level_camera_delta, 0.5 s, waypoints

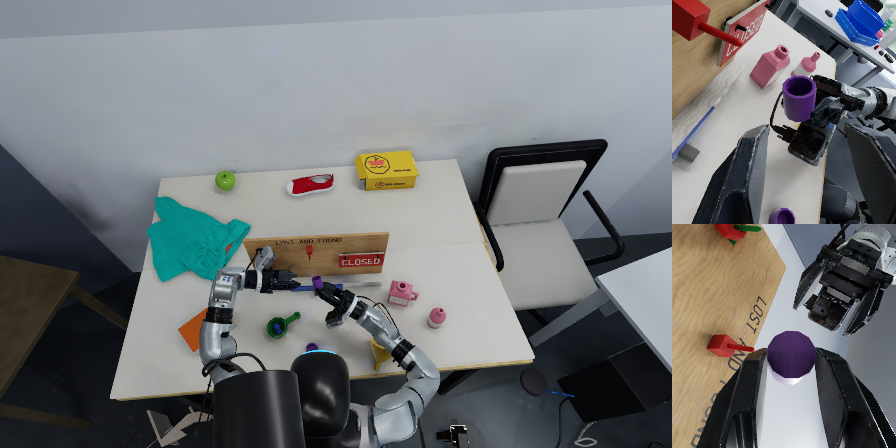R -49 969 422, -84 -33 43, -23 -51 -83, 26. L -116 929 427, 93 33 13, 31 -56 -77, 44. Camera 1177, -1 84 55, 100 1 0

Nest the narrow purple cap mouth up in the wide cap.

R492496497503498499488 L502498501499500499499
